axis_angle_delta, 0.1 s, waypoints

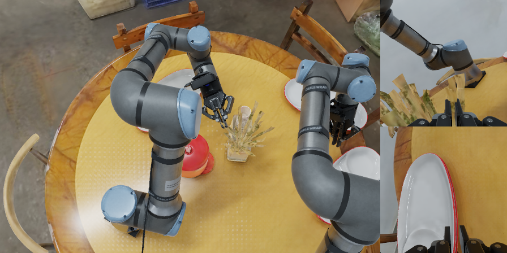R 574 -292 141, -53 -33 -78, 23 83 -51, 14. L 401 86 224, -67 -74 -8, -65 64 -42, 8. Camera -25 -24 1316, 31 18 -93, 50 -87 0

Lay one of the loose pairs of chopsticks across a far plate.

right position: 0.0 0.0 0.1; rotation: 0.06 0.70 0.72 0.2; gripper: 1.4
left position: -0.6 1.2 2.7; rotation: -0.30 0.87 -0.40 0.4; gripper: 0.0
